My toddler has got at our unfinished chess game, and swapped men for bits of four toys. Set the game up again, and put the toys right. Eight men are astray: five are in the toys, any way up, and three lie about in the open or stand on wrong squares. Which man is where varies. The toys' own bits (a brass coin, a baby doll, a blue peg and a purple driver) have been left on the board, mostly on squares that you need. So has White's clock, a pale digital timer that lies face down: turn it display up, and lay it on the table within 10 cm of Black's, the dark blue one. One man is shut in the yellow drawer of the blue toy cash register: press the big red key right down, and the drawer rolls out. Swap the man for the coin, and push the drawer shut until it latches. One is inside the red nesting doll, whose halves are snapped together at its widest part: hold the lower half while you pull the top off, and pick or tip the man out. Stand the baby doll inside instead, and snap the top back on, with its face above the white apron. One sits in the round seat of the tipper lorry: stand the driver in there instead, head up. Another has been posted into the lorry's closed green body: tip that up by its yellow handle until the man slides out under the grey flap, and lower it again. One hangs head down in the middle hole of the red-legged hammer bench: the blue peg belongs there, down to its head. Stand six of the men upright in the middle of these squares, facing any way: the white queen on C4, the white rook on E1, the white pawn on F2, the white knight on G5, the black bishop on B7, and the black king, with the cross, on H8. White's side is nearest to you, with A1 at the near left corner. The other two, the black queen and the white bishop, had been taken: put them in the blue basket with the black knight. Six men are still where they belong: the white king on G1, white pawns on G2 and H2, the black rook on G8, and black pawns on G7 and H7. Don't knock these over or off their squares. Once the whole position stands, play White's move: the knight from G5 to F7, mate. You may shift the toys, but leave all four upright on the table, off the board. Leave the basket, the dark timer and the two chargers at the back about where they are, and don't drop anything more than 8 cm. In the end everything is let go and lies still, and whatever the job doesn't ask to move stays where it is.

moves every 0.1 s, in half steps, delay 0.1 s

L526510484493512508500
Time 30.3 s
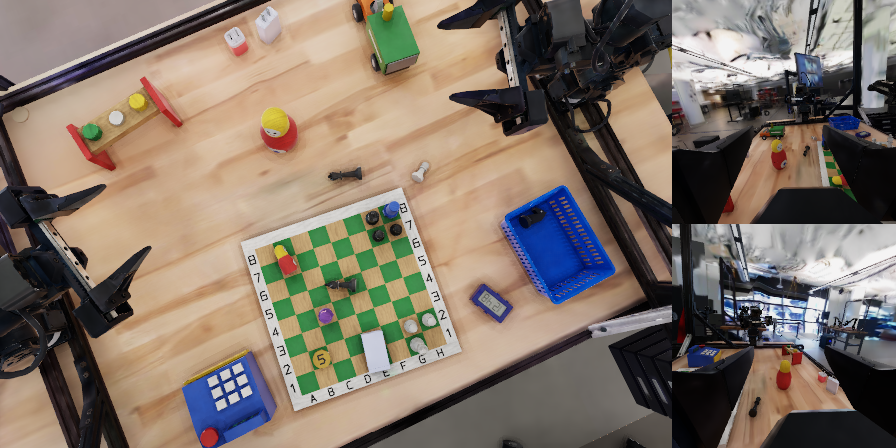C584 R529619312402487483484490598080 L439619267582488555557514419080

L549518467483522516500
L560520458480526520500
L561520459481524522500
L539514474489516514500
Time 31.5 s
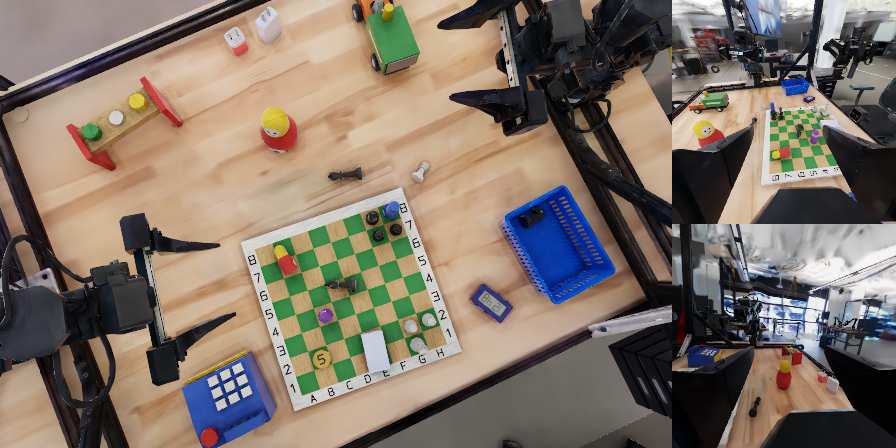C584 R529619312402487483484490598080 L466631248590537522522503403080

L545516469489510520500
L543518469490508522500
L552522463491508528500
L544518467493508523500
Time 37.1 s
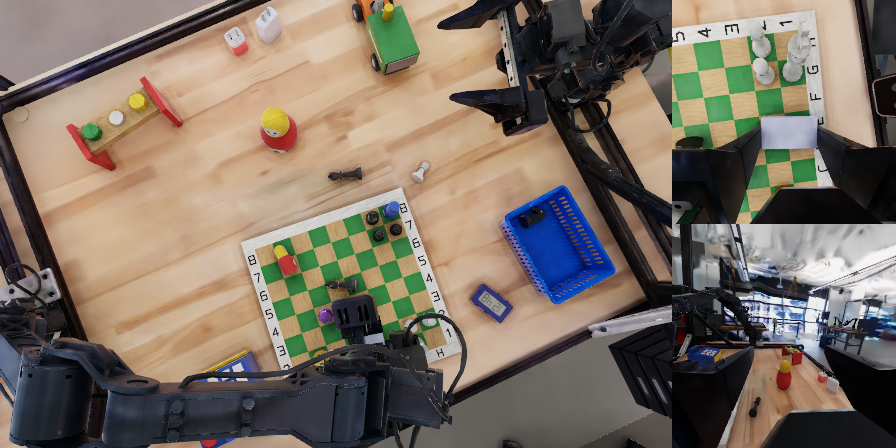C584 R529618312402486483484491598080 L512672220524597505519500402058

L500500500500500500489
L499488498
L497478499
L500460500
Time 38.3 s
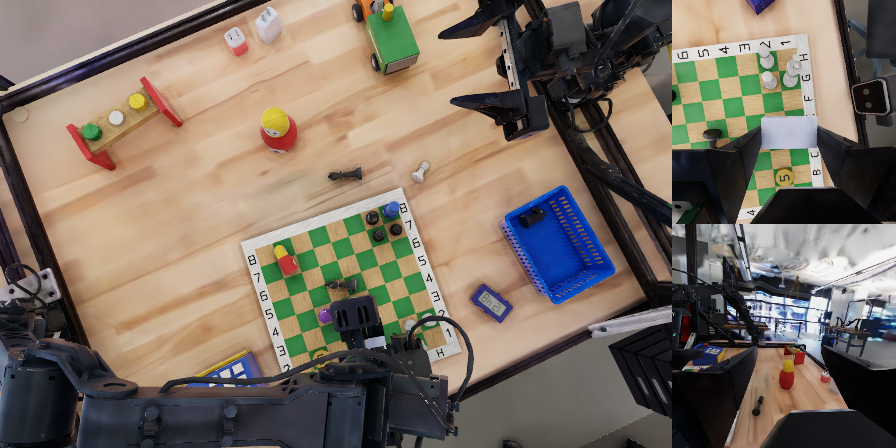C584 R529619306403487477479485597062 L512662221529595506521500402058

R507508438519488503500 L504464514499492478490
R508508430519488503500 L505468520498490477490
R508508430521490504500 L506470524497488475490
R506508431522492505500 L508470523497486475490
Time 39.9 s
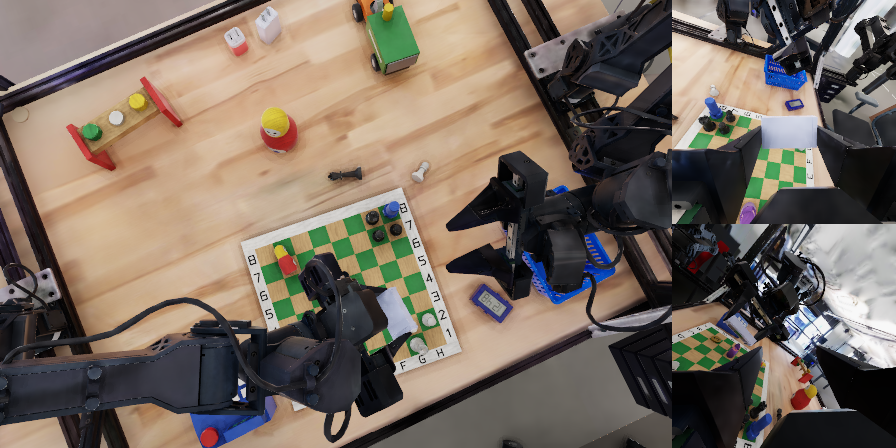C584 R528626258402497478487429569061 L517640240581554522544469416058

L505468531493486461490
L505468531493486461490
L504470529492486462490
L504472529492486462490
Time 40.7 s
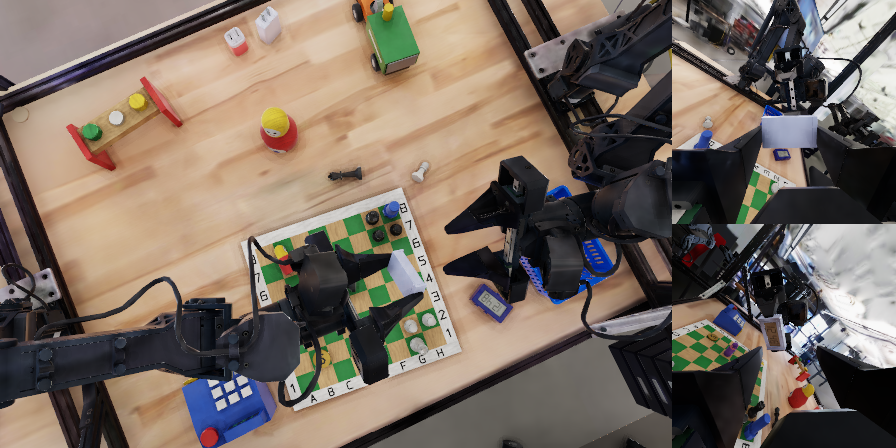C584 R529626257403497478486429569061 L519629251593512535535441427058

L500490511495494480490
L500490511495496480490
L501492508496496482490
L502496505498498490490
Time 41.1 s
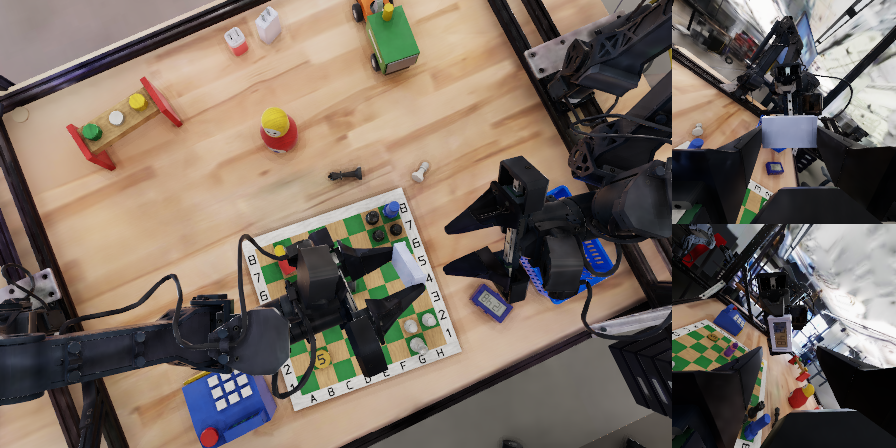C584 R529626257403497478486429569061 L520627253592500538529435430058

L502494504497498488490
L501494506496498482490
L500490509494496476490
L501494506494496483490
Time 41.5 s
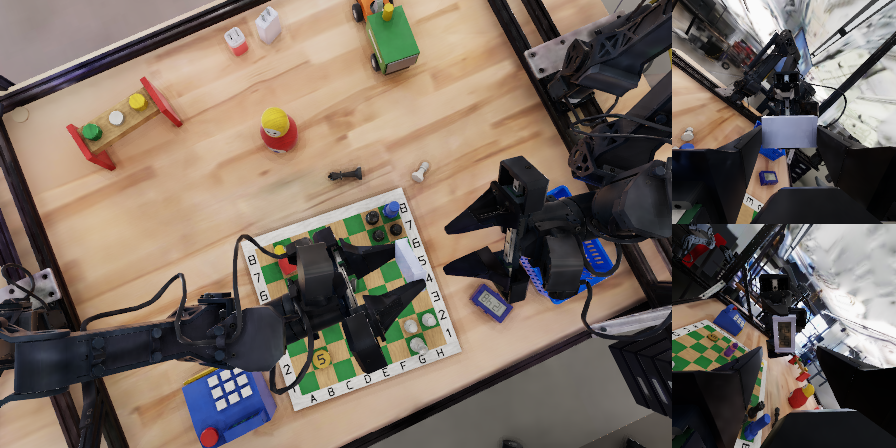C584 R529626257403497478486429569061 L520625254591491540523430432058

L500498504497498493490
hold
hold
hold
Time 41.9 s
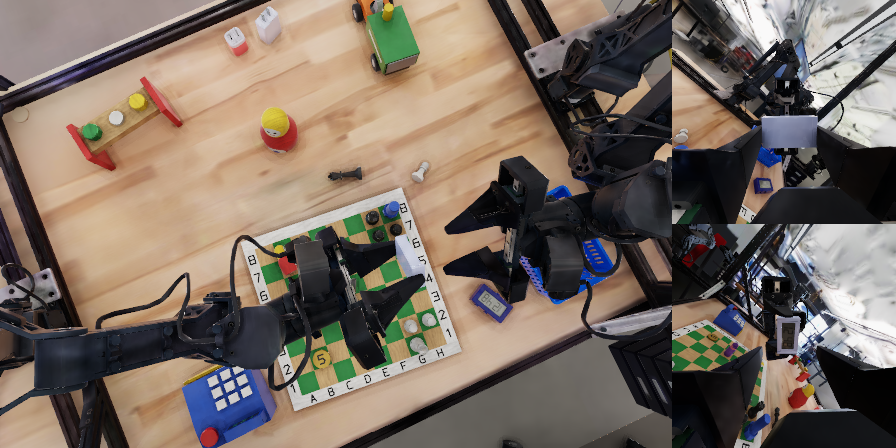C584 R529626257403497478486429569061 L520625254590488541521428433058

hold
R480496494500498500495
R465494492498498501495
R463492491
R474494492
R478494495
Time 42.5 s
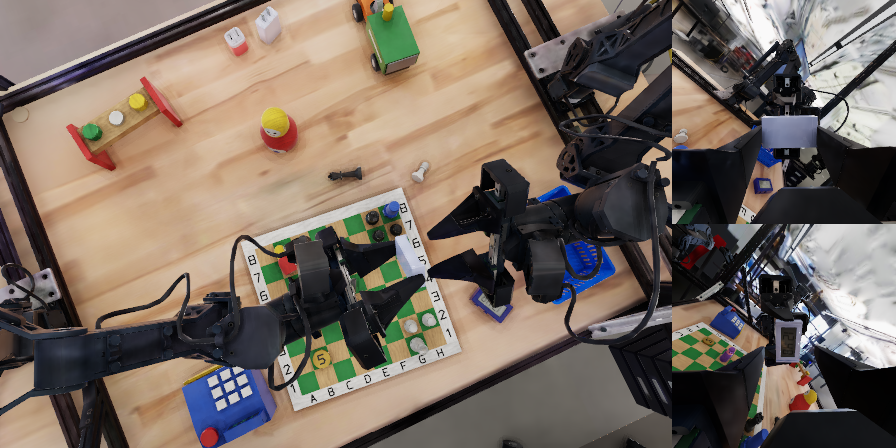C584 R522625256403497477485430570056 L520625254590488541521428433058

R480498496499498503500
R483498497
R487498495
R489498496
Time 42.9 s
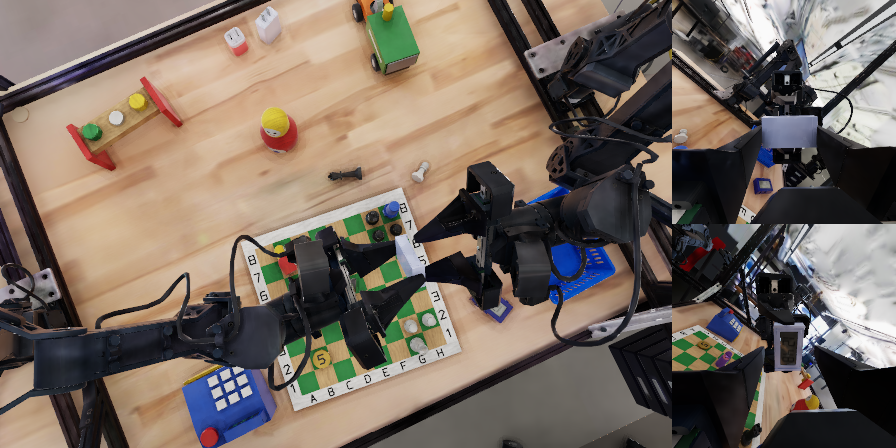C584 R519625255403496476485430570056 L520625254590488541521428433058

R489500496
R489500496
R488500497
R490498498
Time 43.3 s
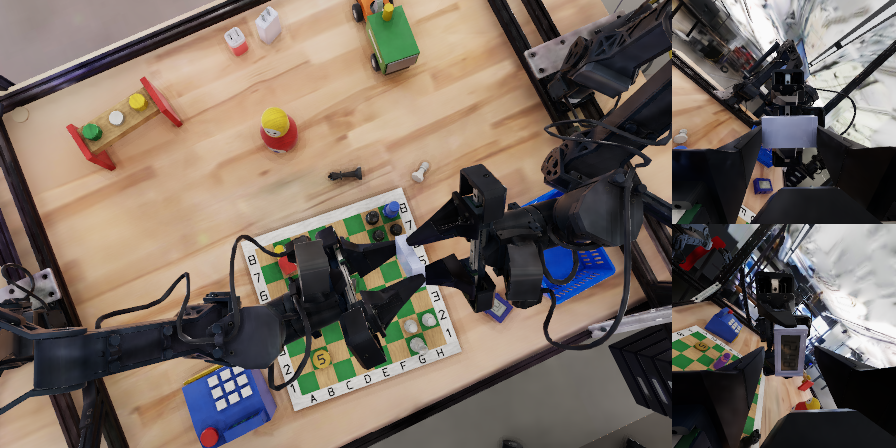C584 R517625254403496476485430570056 L520625254590488541521428433058

R496500500
hold
hold
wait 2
R500500500500500500464
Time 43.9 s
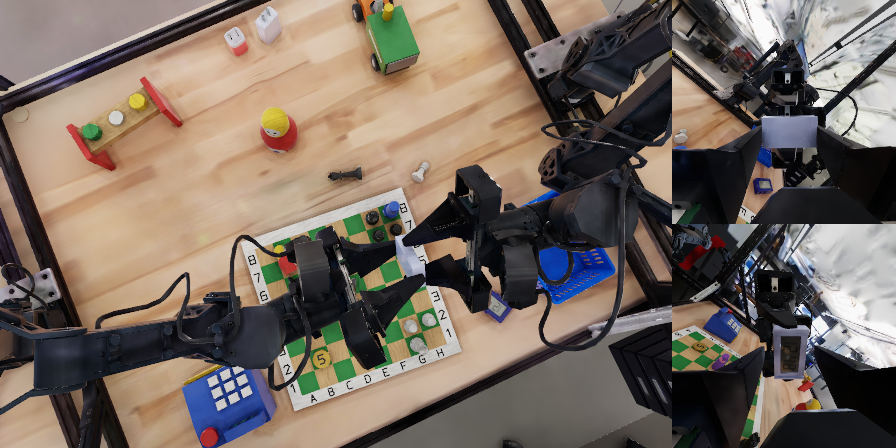C584 R516625254403496476485430570056 L520625254590488541521428433058

R500500500500500500464
R500500500500500500477
R500500500500502500488
R500500500500500500488
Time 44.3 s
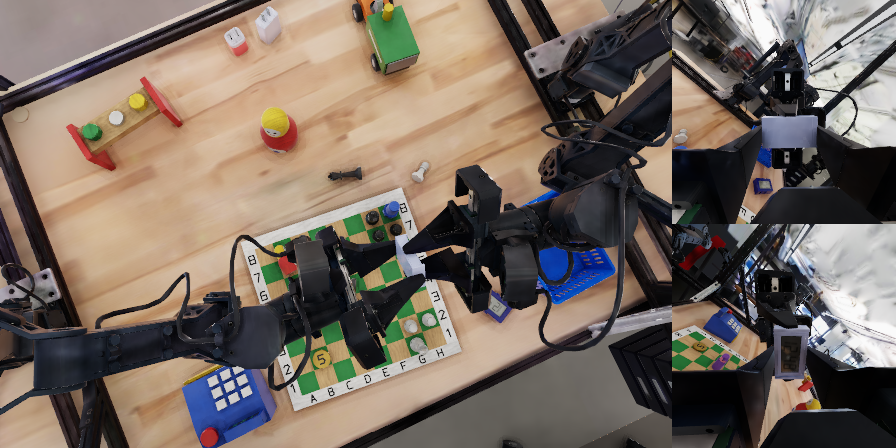C584 R516625254403496476485430570033 L520625254590488541521428433058

R500498500500500500488
hold
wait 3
L501500502500500500514
L502500499499500498514
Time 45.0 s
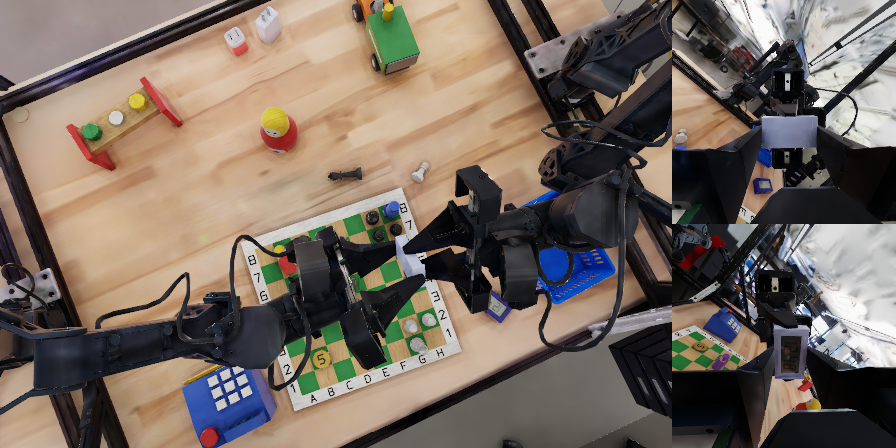C584 R516625254403496476485430570033 L520625254590488541521428433060

L500500500499500498511
hold
hold
hold
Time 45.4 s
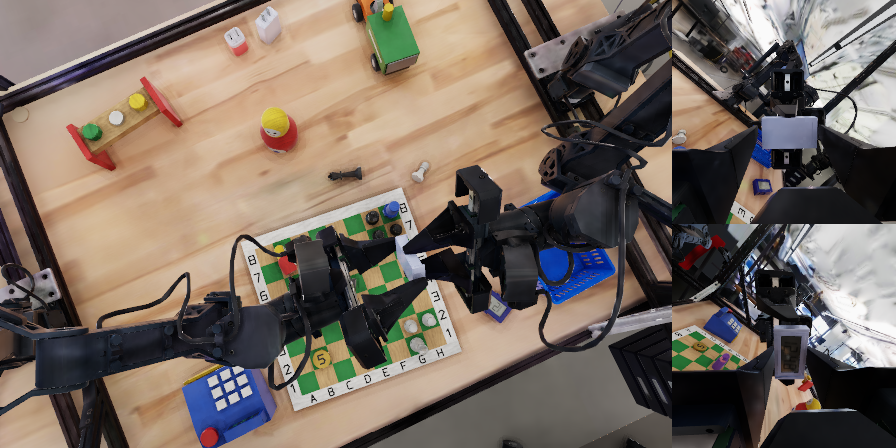C584 R516625254403496476485430570033 L520625254590488541521428433070

hold
R523506503501494493490 L475506487
R545512508503486488490 L449512475
R551526506507480481490 L437514467498504510500
R541534503507480477490 L437514463497508517500
R530528499506484480490 L450512468497508517500
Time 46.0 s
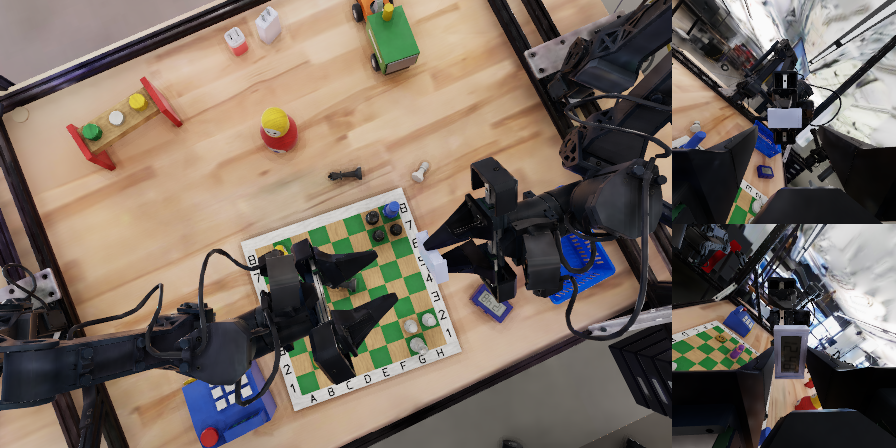C584 R525629256406509466470430565033 L508627249592494539523429434070

R530532498505484478490 L455512463495510522500
R531540497508484474490 L452510456493514527500
R523532498506488480490 L462510465493512523500
R523532498505490478490 L463510462493512523500
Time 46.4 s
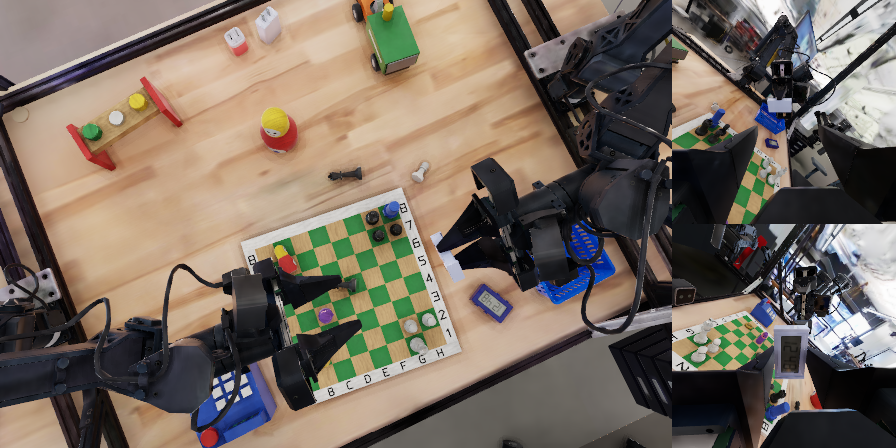C584 R531636255413525458452434558033 L499629241594510531529430435070

R527536497506490471490 L455506454493514527500
R520528495504492476490 L465508461495512522500
R520530495506494475490 L466508463495512522500
R524534496508494470490 L456508456495514528500
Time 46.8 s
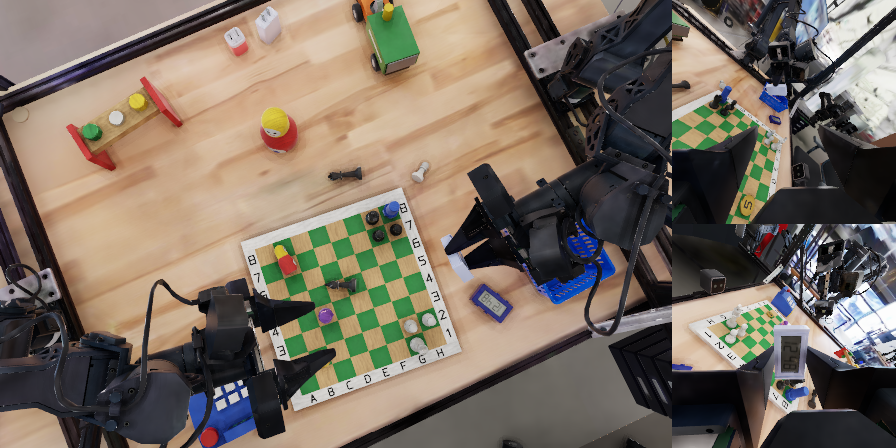C584 R535641255420540455440441554033 L492630234594525524535433435070

R518526496505496478490 L466506465495510522500
R518528496504498476490 L466506465495510522500
R521532497508500470490 L458508455495514528500
R516524497506500475490 L466506465497512523500
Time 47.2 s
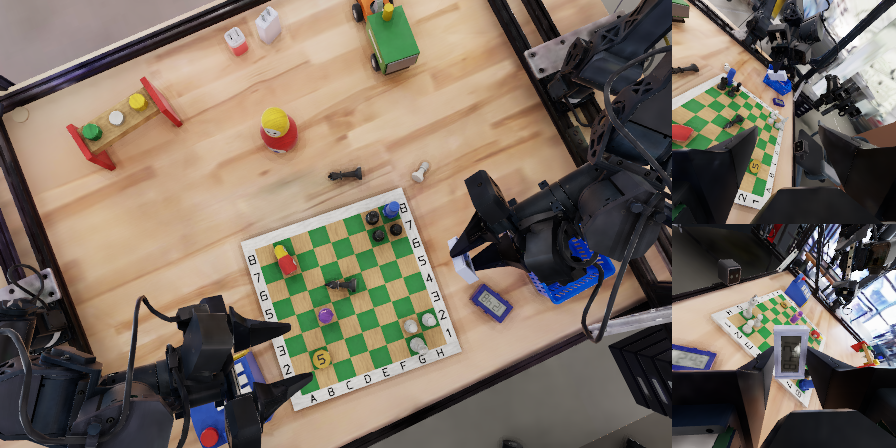C584 R539648255431558457428452550033 L483632225588545515542439433070

R517528499506502475490 L468506464497510523500
R518530496508504470490 L458508455498512529500
R514524498507502477490 L467506467496510521500
R514520498506506475490 L470506468497508523500
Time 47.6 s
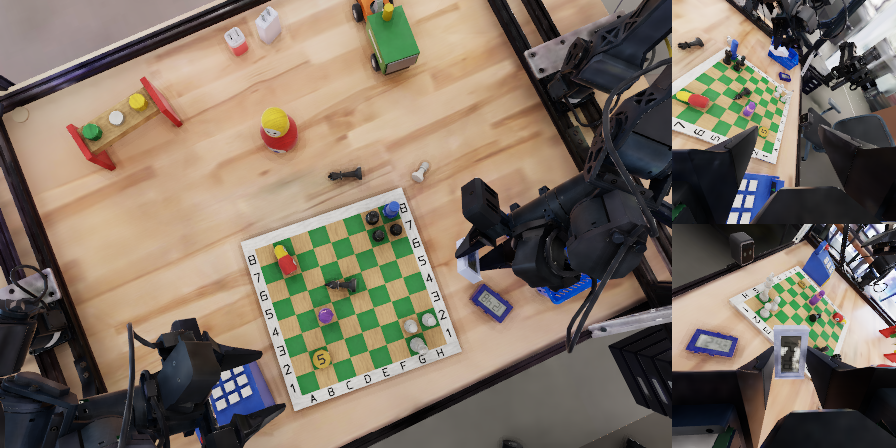C584 R543654255443572461421464549033 L476634217580560507547445432070

R514528498508508470490 L461508458499512531500
R519534498512512464490 L448510449502514539500
R519536498512512464490 L449514451502514539500
R516530497513514466490 L451514450504512538500
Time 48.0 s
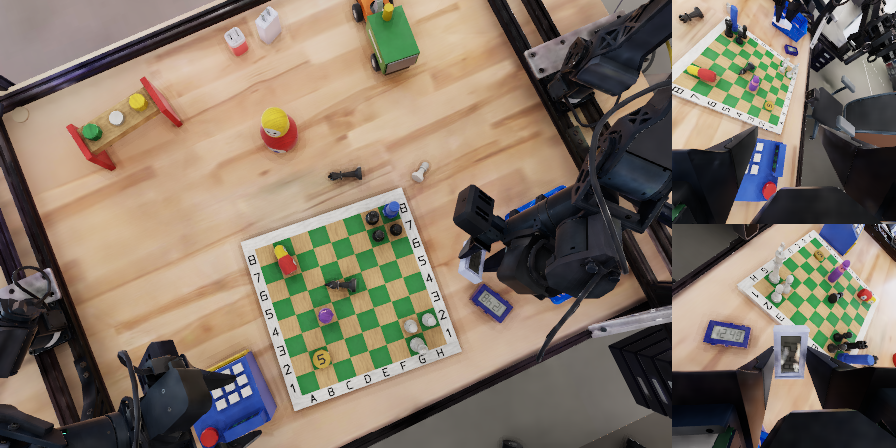C584 R546660255456585471419477553033 L467635209565576502553457427070

R517530499512518464490 L454514451505512540500
R513526499513520466490 L454514453507510539500
R512526501514520467490 L454514457507510539500
R509522500515522469490 L458518460509506540500
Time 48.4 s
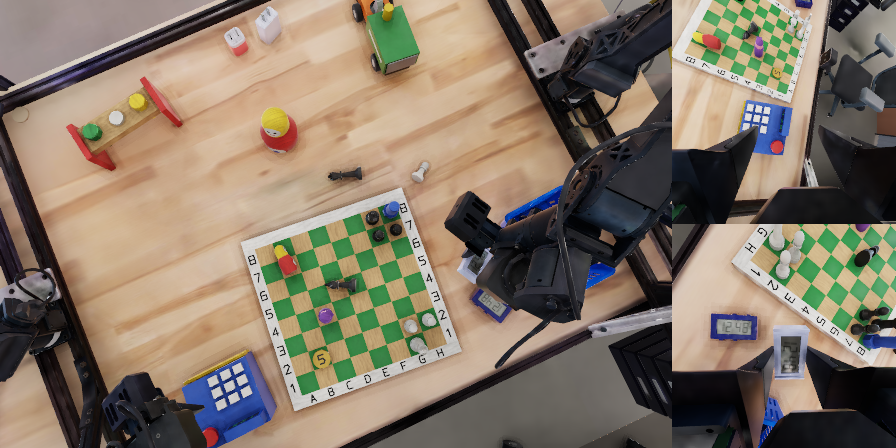C584 R549665255475595484423490563033 L457638199542591502557475421070

R508520499514522472490 L465520466512504536500
R506512499507514481490 L479514479508502523500
R504512500509516481490 L488518488508498523500
R503512501512520477490 L491524491511494528500
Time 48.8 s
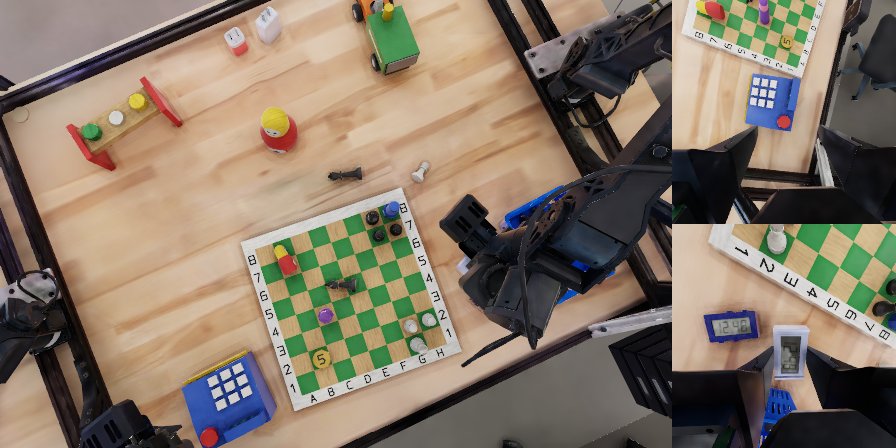C584 R550669255488599493430497571033 L452641195523597507559492420070

R500508500508516483490 L494520492510494522500
R501512502505508491490 L497508497504496509500
R499518498502504495490
R499518498503504497490
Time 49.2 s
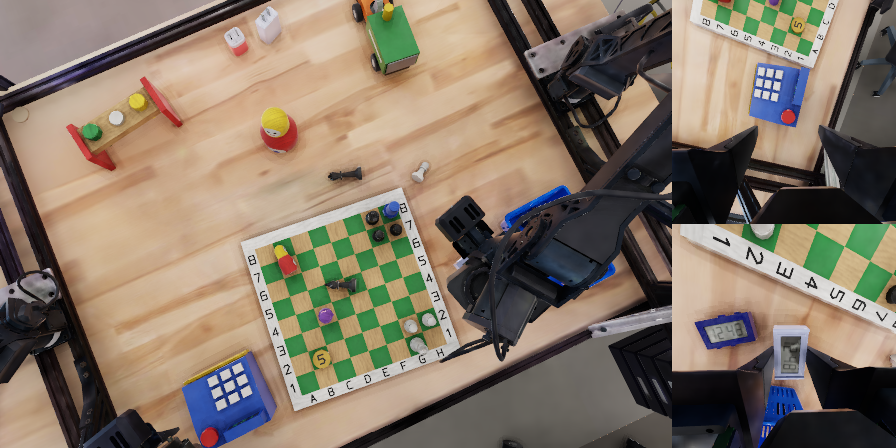C584 R551671255497600499436499577033 L451644194512599512562502421070

R501514497501504497490
R499510498501502497490
R500510500503502497490
R500512500
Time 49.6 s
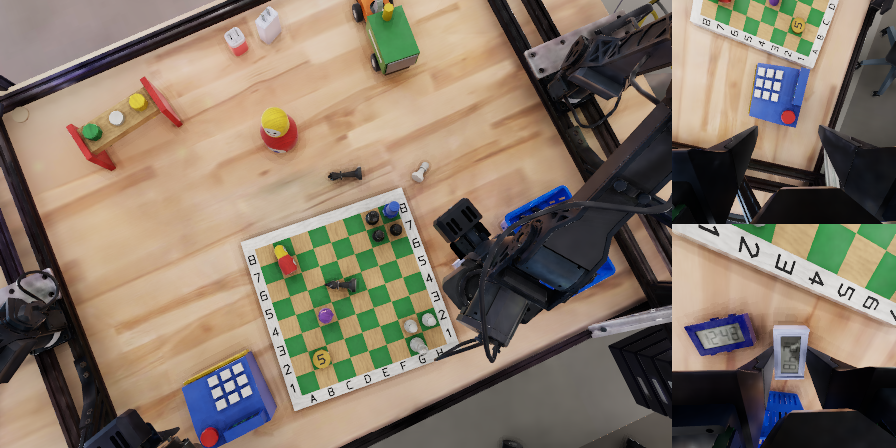C584 R551674255499600500438499579033 L451644194512599512562502421070

R500512500501504497490
R500508500
hold
hold
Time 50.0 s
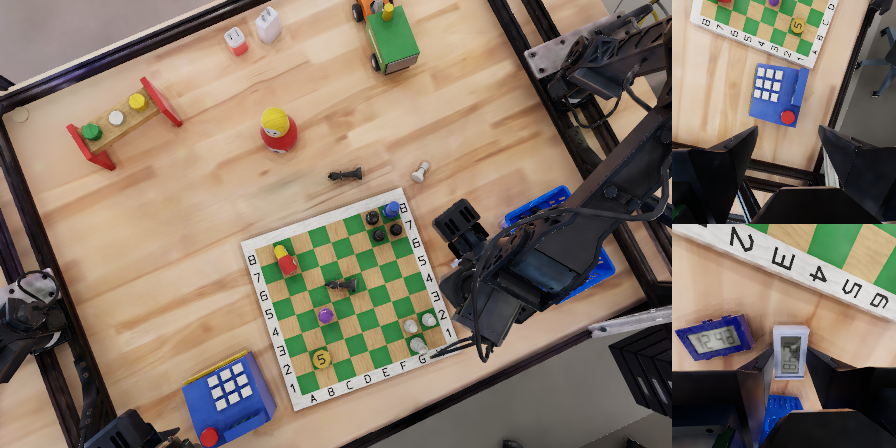C584 R551675255500600501439500580033 L451644194512598512562502421070

hold
hold
R500502500500500500514 L500500500500500500460
R502500499500500500511 L499500498500500500460
R500500500500500500508 L500500500500500500460
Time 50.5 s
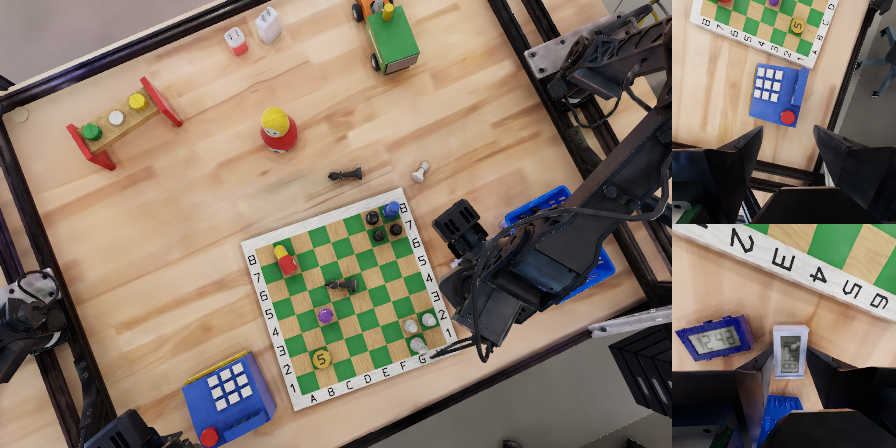C584 R551675255500600501439500580043 L451644194512598512562502421038

L500500500500500500462
L500500500500500500474
L500500500500500500492
hold
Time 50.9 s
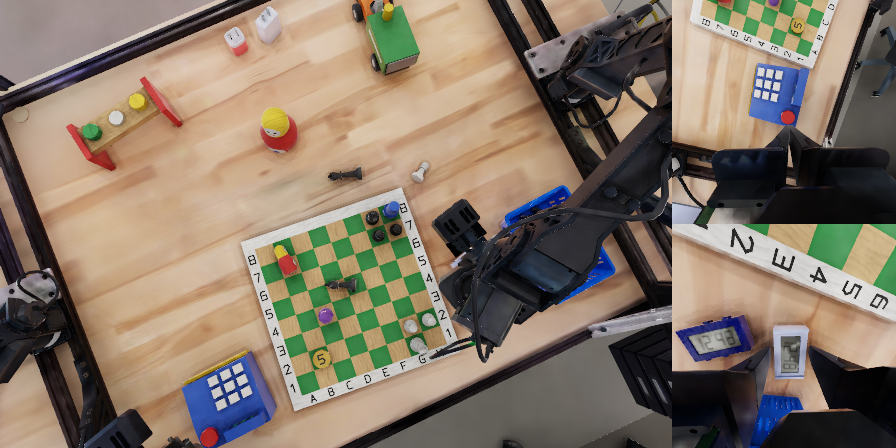C584 R551675255500600501439500580043 L451644194512598512562502421000

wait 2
R501472502
R502444504500498500500
R492440526500490500500 L504520500
R483454549501484497500 L507542501
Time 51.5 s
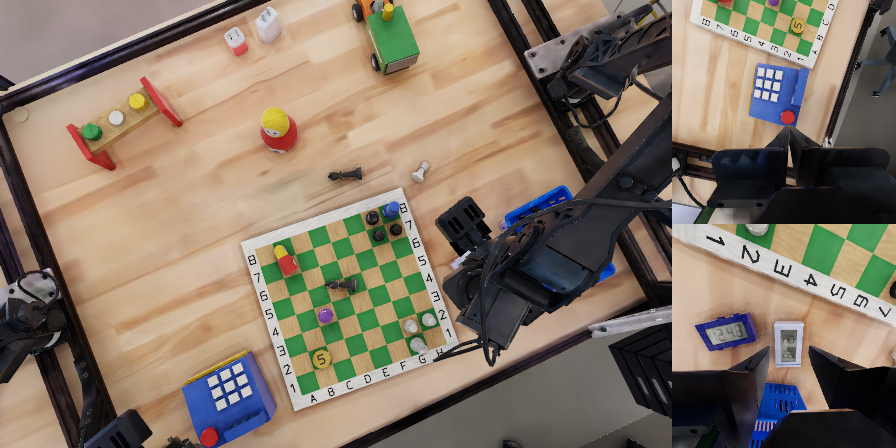C584 R551667257501600501438500579043 L451645194513598512562502422000

R477460561501482497500 L510552502
R478468563499484498500 L507542501
R477476565500486500500 L504532500
R478480567502486499500 L502530499
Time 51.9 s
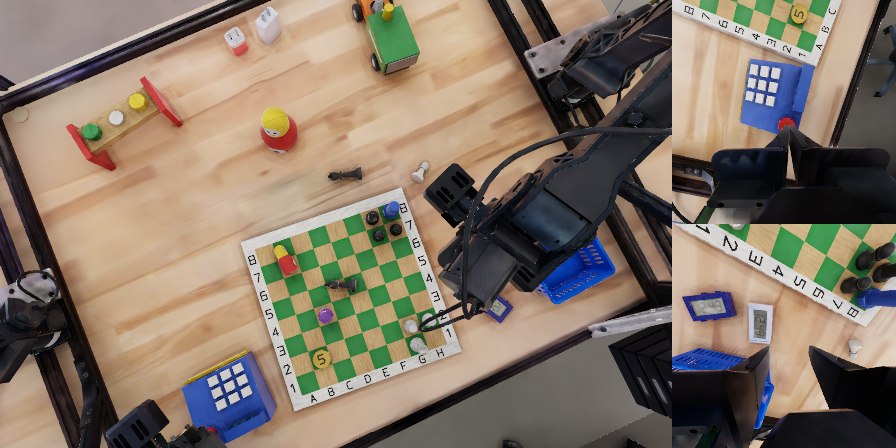C584 R546660269503600500429502571043 L453654194513598512562502422000

R486486546500490500500 L502520499
R487486548499492498500 L500514500
R483486558499492498500 L500514500
R476480568499490498500 L500516500
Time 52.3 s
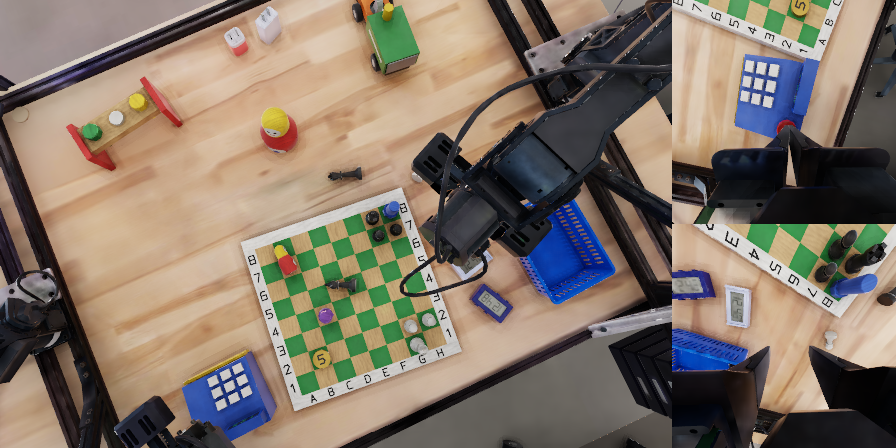C584 R542657280504600500425503566043 L453657194513599512562502422000

R484488547500492500500 L500512500
R486488546499494498500 L498506501
R482486557499492498500
R476482568497492499500
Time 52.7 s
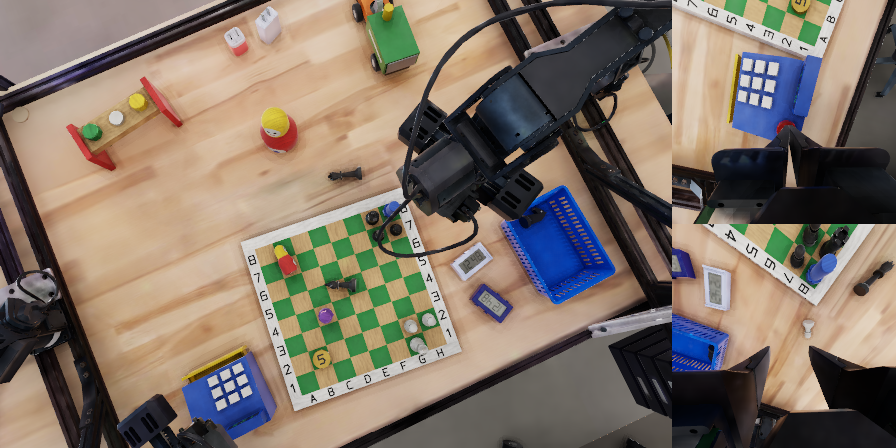C584 R539654291505600499422505563043 L453658194513598512562501422000

R484488547500492500500
R484488547498494501500
R480486557497492499500
R475482571497492499500
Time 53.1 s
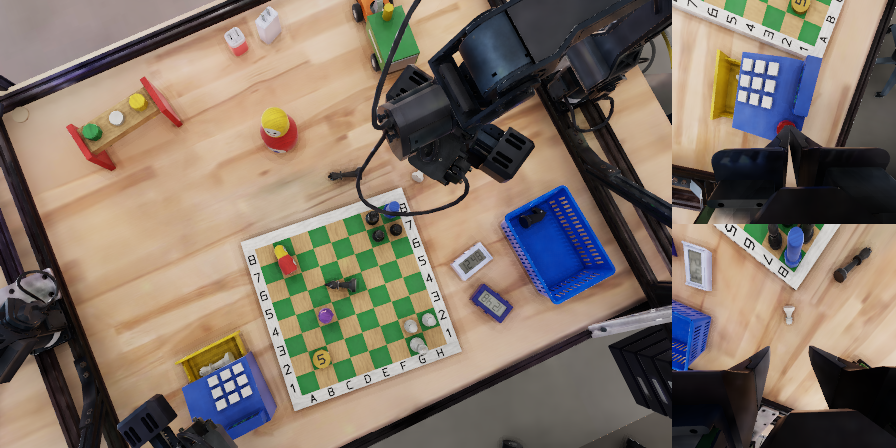C584 R535651302506600498419506559043 L453658194513598512562501422000

R484486547498492501500
R483488545498492501500 L501486502
R479486556497488499500 L499470503
R477484570496488500500 L500458500
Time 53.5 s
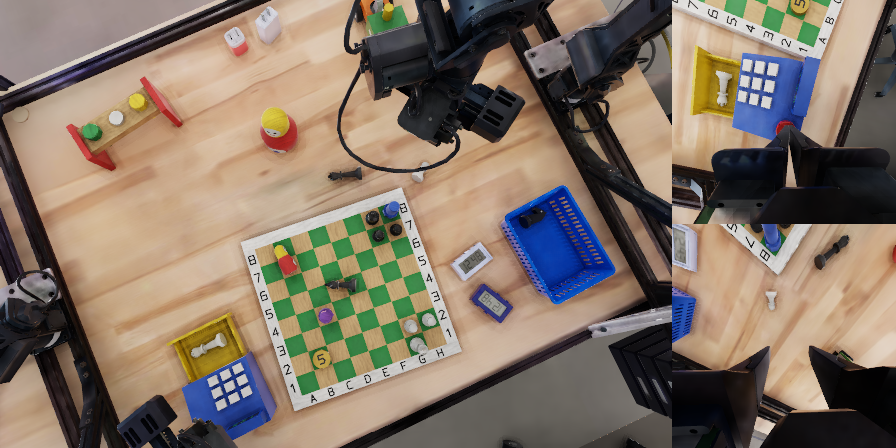C584 R531648312506600496416508553043 L453656194513598512562501422000

R486488546498490501500 L498470501
R486488546498488501500 L491476515501508497500
R480486557496484502500 L479480531501516497500
R477484570495482502500 L473476538502520495500
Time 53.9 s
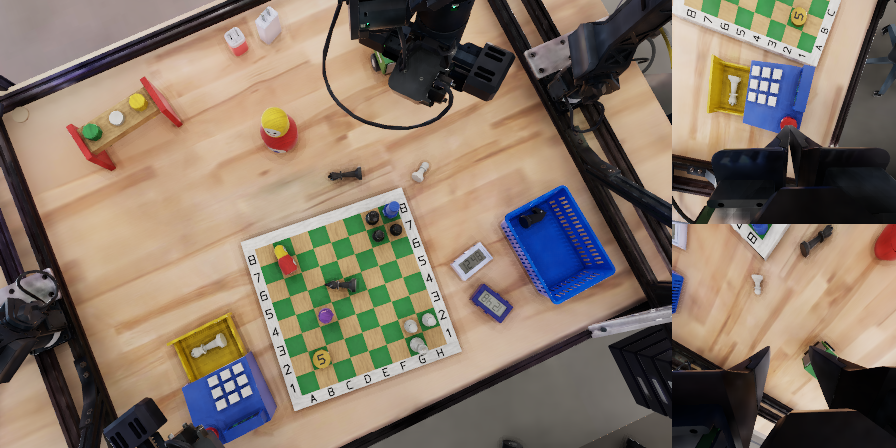C584 R528646323507600493411509545043 L451650197514598511558501419000

R483490545496486502500 L482484528503514497500
R484490542496484502500 L478502534503512497500
R482488552496478502500 L468518550503514497500
R479486565497472503500 L462524561505518496500
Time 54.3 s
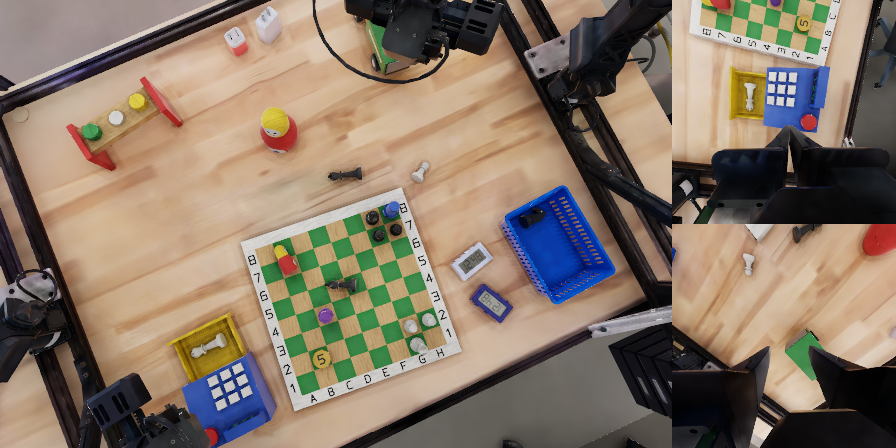C584 R524644334507599490406509534043 L446650204517598511549501413000

R487492539499484503500 L477514537503512497500
R488494532497484503500 L476512535503508497500
R488492536496478502500 L470516544502508495500
R487492543496474502500 L464522551505510496500
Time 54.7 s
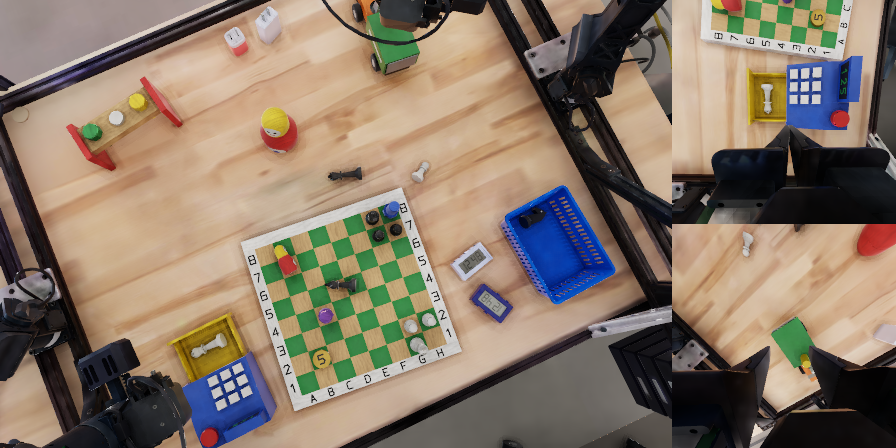C584 R521642342506599489402508520043 L440653213521597511543501410000

R492496526496484502500 L479514531504508498500
R490496526497482503500 L492506512
R489496529497476503500
R488496532497474503500
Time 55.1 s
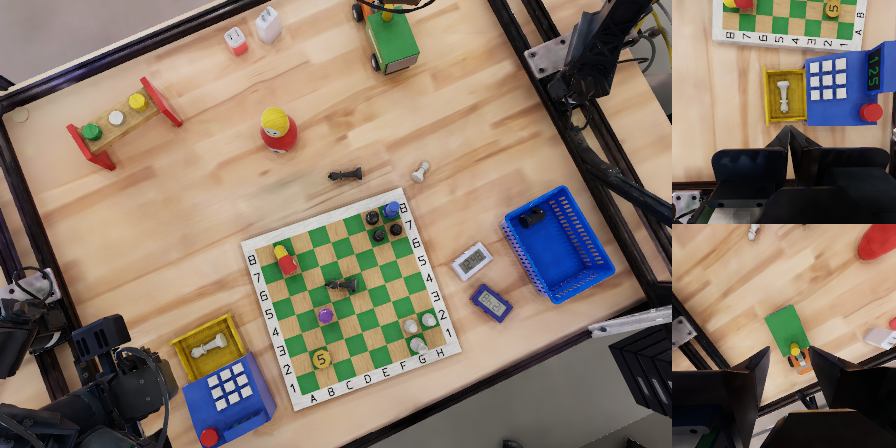C584 R519641348506599487400507504043 L437655217522597511539502408000

R493498519499484503500
R495500513499486503500
R495504513497484503500
R494504516497482503500
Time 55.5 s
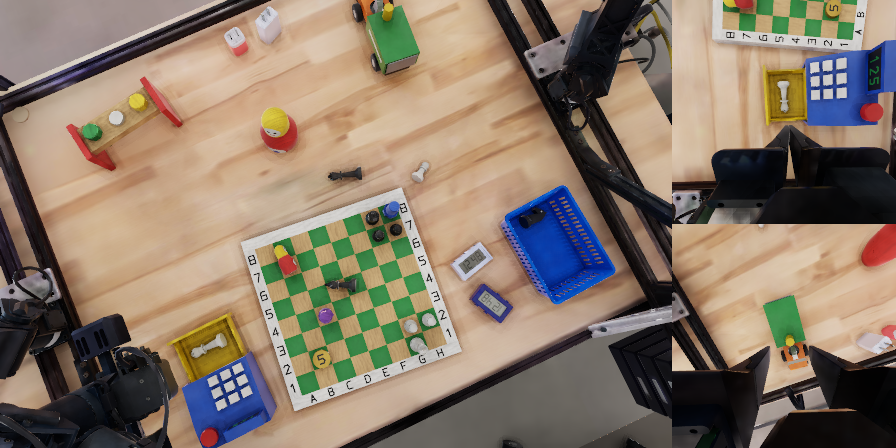C584 R518641351506599486400505493043 L437655217522597511539502408000

R495502513499484503500
R495502509499488503500
R497506508499484503500
R498508505499478503500
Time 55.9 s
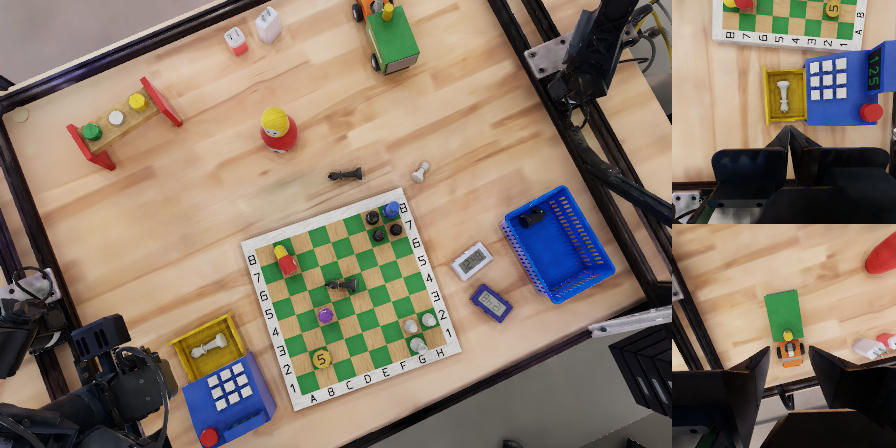C584 R517642353506599485401503483043 L437655217522597511539502408000

R499510503497474503500
R501508502496482502500
R500504500498492501500
hold
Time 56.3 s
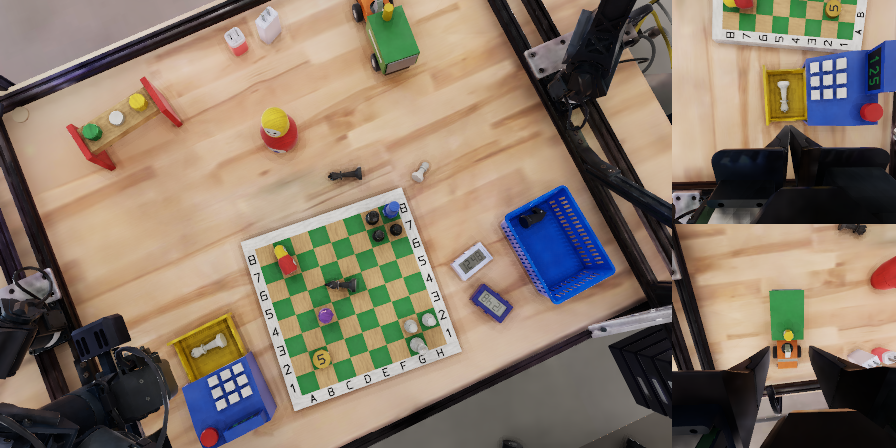C584 R517644354506598484404501470043 L437655217522597511539502408000

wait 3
R500522496500498500493
R501538493500498500493
R500544491500498500495
R500528496
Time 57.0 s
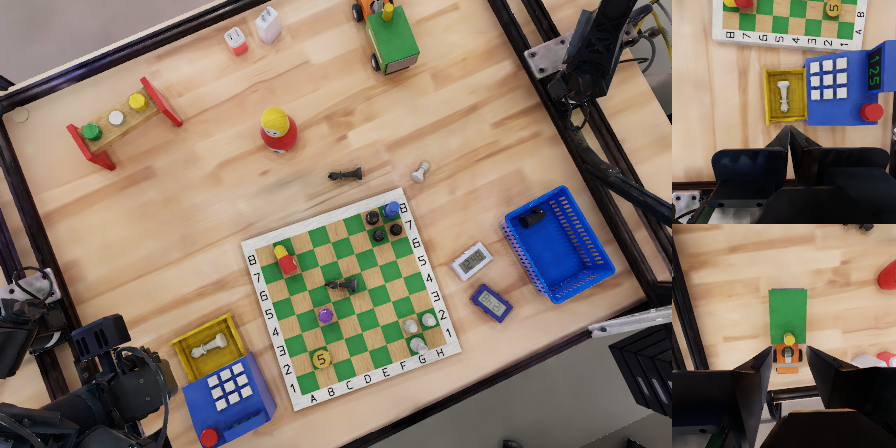C584 R517650352506598484405501469036 L437655217522597511539502408000

R501522497
R499520498
R501520497
R499516498
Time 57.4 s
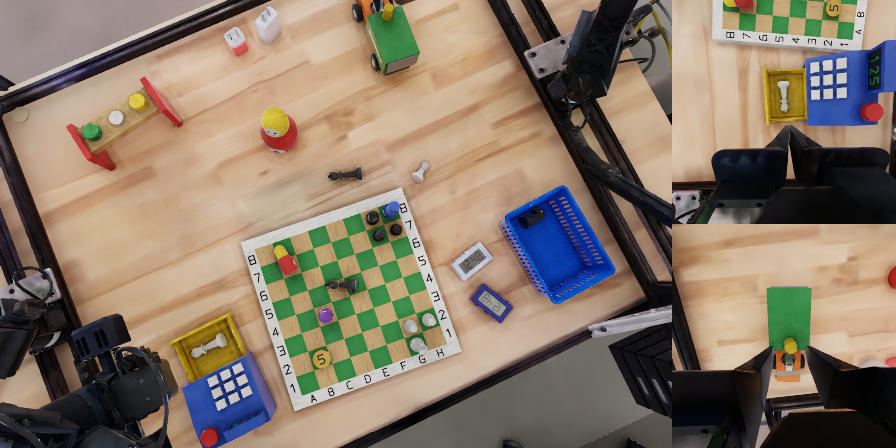C584 R518653352506598484405501469036 L437655217522597511539502408000

R502512499
R502512499
R501510497
R501512497
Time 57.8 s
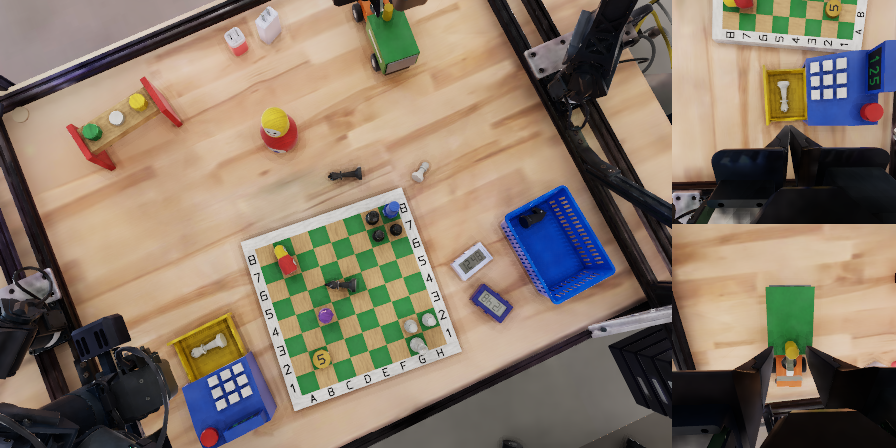C584 R518656351507598484405501469036 L437655217522597511539502408000

R499510498
R500506500
hold
hold
